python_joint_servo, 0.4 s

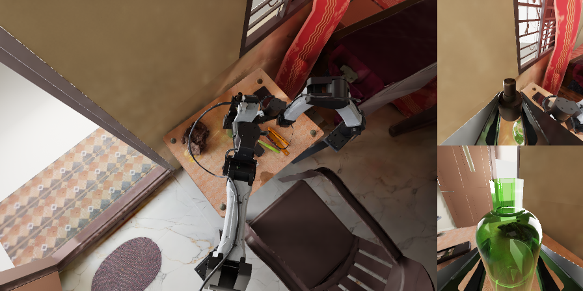R joints 39 134 53 83 -28 1, 356 -9 96, 39 92 3, 92 -39 -1, 65. L joints -52 95 79 6 -13 5, 354 2 344, 77 -62 -17, -64 -75 -13, 30. Camera 161 262 958, 19 -18 -96, -67 -74 0
right.servo_j([0.684, 2.343, 0.922, 1.451, -0.485, 0.022])
right.gripper.move(0.065)
left.servo_j([-0.915, 1.663, 1.386, 0.106, -0.228, 0.093])
left.gripper.move(0.030)

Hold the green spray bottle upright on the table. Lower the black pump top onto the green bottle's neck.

right.gripper.move(0.024)
left.servo_j([-0.921, 1.688, 1.328, 0.337, -0.225, 0.138])
left.gripper.move(0.000)
